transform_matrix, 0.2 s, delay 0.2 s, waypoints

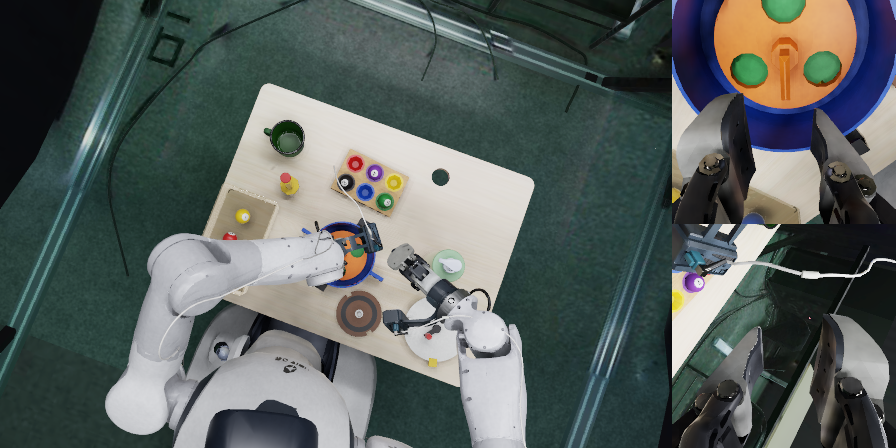R 405 -123 369, 36 79 -50, 21 45 87, 29. L 371 -8 126, 12 -14 -98, -79 -61 0, 34. Camera 334 -13 1535, 8 3 -100, 34 -94 0
right matrix: -0.907 0.214 0.363 0.405 0.421 0.451 0.787 -0.123 0.004 0.866 -0.499 0.369; gripper: 0.029
left matrix: 0.598 -0.793 0.116 0.371 -0.780 -0.609 -0.144 -0.008 0.185 -0.004 -0.983 0.126; gripper: 0.034

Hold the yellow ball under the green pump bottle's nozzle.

right matrix: -0.902 0.221 0.371 0.405 0.432 0.449 0.782 -0.124 0.006 0.866 -0.500 0.370; gripper: 0.030
left matrix: 0.601 -0.792 0.111 0.376 -0.779 -0.611 -0.142 0.037 0.181 -0.001 -0.984 0.136; gripper: 0.051
